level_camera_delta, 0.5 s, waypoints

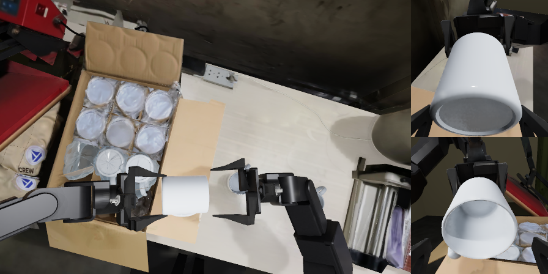R 23 645 -37, -99 -17 -3, -4 7 100, 99. L -99 619 -43, 91 42 4, 4 0 -100, 81. Camera 1127, 0 99 14, 100 0 0

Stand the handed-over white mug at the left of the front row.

R453491496500500500501 L500500500500500500487
